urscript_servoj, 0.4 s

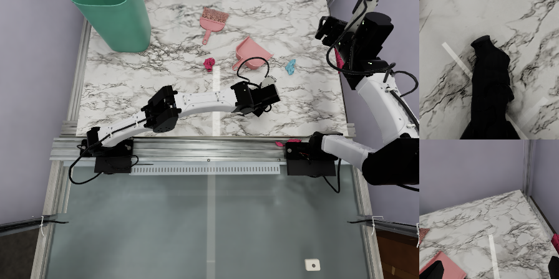R joints 2 62 45 -4 3 14, 374 -402 252, 93 -3 -36, -11 -97 -22, 94. L joints -76 156 140 -45 -18 -31, 210 -195 14, 43 -37 -82, -65 -76 0, 26. Camera -150 2 812, 23 0 -97, 1 -100 1
servoj([0.0375, 1.0887, 0.7865, -0.0778, 0.0517, 0.2509]) # right
rq_move(0) # right
servoj([-1.3302, 2.7268, 2.4475, -0.7827, -0.3220, -0.5402]) # left
rq_move(185) # left

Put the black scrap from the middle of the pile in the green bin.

servoj([-1.3325, 2.7172, 2.4524, -0.7952, -0.3167, -0.5433]) # left
rq_move(201) # left
